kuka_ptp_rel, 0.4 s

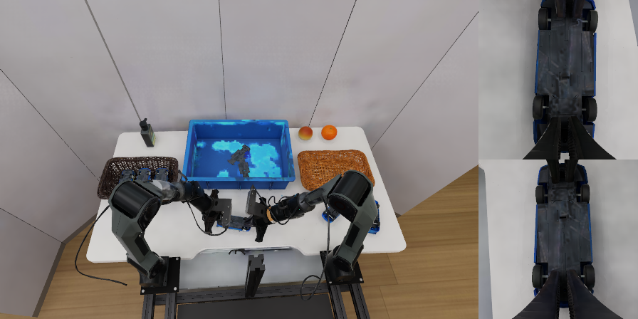R joints 48 103 -28 -50 -22 23, 157 -14 48, 9 61 -78, 98 -18 -2, 6. L joints -34 100 -35 -48 30 106, 176 87 54, -7 -40 -92, -99 14 2, 5. Camera -192 35 1018, 55 -2 -84, -4 -100 0

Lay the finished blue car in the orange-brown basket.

R: PTP_REL {A1 8.08, A2 -5.81, A3 -0.67, A4 22.51, A5 11.48, A6 -14.33}
R: GRIP(45.6)
L: PTP_REL {A1 6.05, A2 -7.60, A3 -4.76, A4 10.17, A5 9.21, A6 -12.91}
L: GRIP(35.8)
